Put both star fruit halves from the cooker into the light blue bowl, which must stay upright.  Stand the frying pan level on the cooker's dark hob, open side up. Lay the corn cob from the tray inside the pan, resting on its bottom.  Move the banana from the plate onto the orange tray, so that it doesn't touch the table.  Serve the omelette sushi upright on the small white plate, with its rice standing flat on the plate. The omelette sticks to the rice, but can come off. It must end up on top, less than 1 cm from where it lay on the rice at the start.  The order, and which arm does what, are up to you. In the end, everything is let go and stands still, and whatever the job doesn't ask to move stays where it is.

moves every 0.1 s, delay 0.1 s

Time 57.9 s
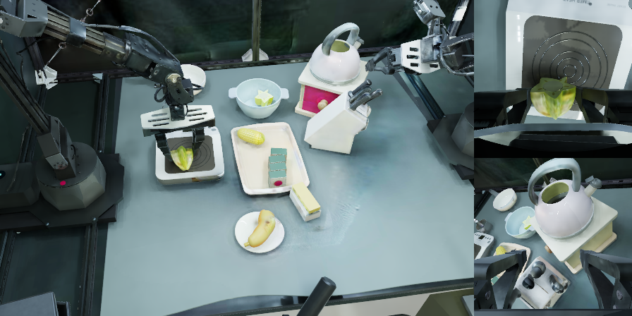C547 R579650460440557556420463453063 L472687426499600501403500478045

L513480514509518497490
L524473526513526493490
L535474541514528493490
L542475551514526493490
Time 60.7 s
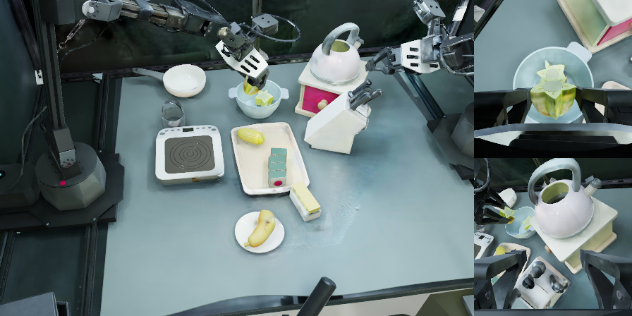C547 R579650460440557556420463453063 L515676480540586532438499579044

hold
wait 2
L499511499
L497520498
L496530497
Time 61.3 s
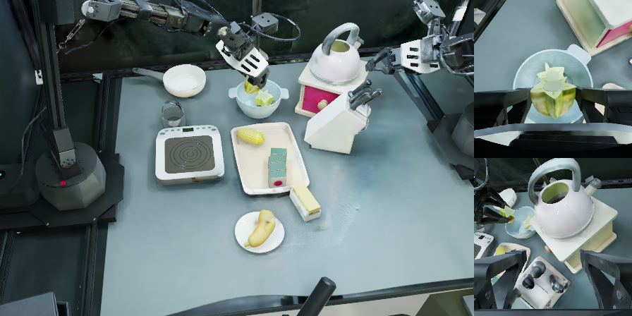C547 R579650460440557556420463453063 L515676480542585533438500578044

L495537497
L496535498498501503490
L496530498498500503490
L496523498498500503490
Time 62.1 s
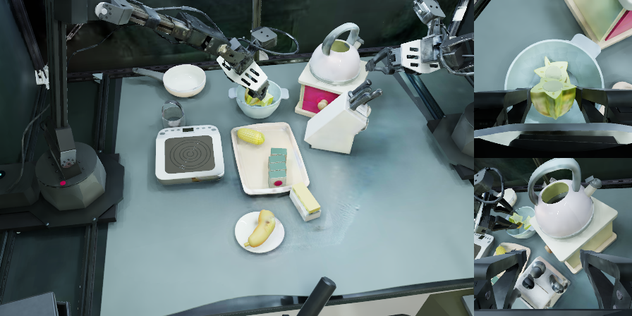C547 R579650460440557556420463453063 L516685481541585534438499578044

L497512495498501502490
L496511496499501502490
L496512497499501503490
L497510497
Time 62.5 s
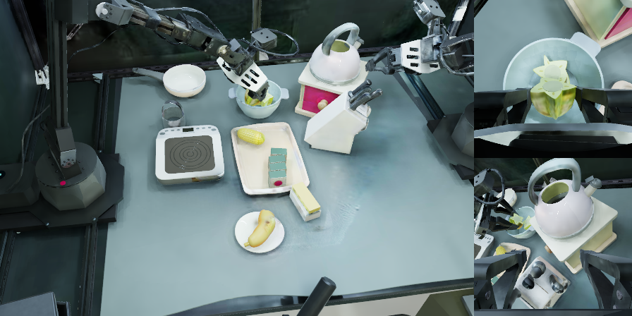C547 R579650460440557556420463453063 L515687480541585533438499578044

L498506497
L499502498
L499502498
L500501498
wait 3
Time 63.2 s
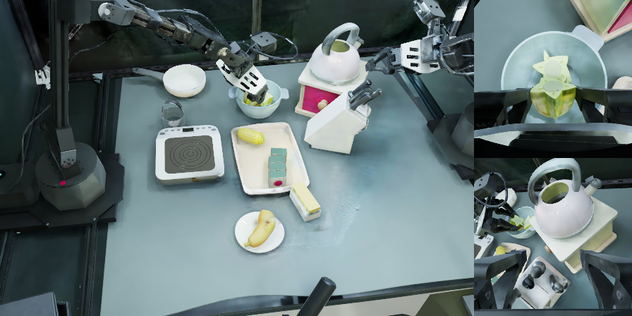C547 R579650460440557556420463453063 L515688480540586532438499578044

hold
hold
L500501500500500500514
L500500500500500500513
L500501500500500500511
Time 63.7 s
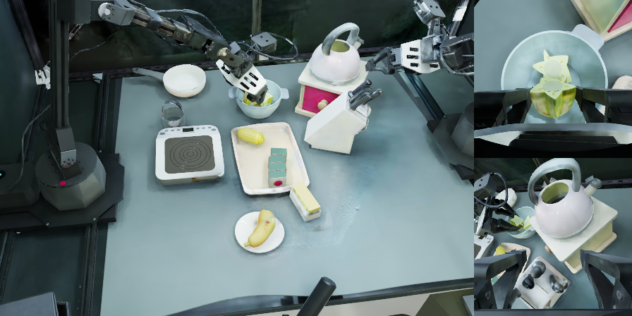C547 R579650460440557556420463453063 L515688480540586532438499579055

hold
hold
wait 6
L501489501
L502478501
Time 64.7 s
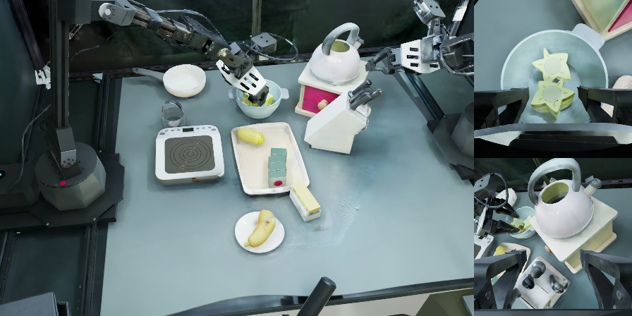C547 R579650460440557556420463453063 L514688480539586532438499579056

L488466507498511506500
L475456513497521511500
L454462523496520512500
L441471530496516510500
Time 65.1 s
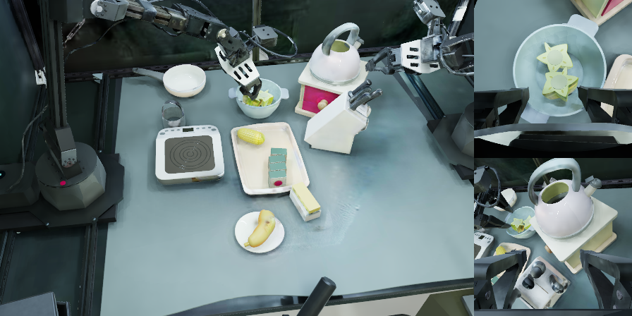C547 R579650460440557556420463453063 L506680482532592521458494590056

L434482532497515509500
L434487532497514508500
L434491530497514508500
L434492530498514509500
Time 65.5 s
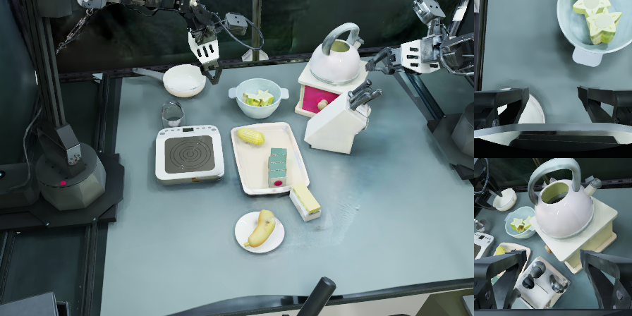C547 R579650460440557556420463453063 L482679492522597511478494597056

L433494531498514509496
L432496531498514509500
L437502529497515510495
L443509526497516511500
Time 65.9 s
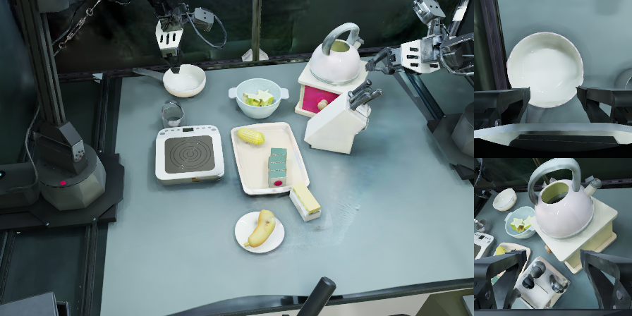C547 R579650460440557556420463453063 L458678501511599504499496600052

L459510518497514510500
L472509513498512509500
L486504508499507505500
L495500505500503502500
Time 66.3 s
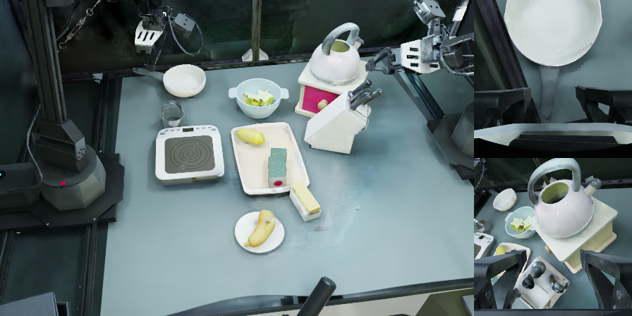C547 R579650460440557556420463453063 L446682506500600501515499599051

L497498503
L499498503
L499498503
L499498503
L499499502
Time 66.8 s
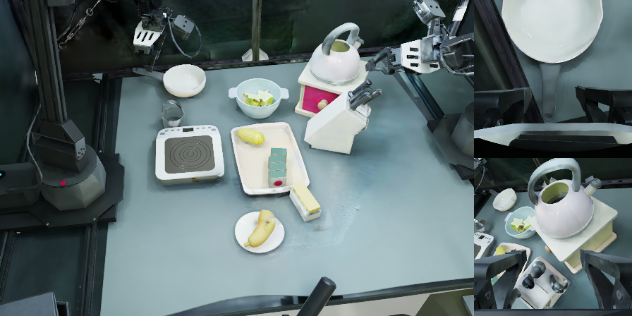C547 R579650460440557556420463453063 L446682506500600501516499599051

L499499502
hold
hold
hold
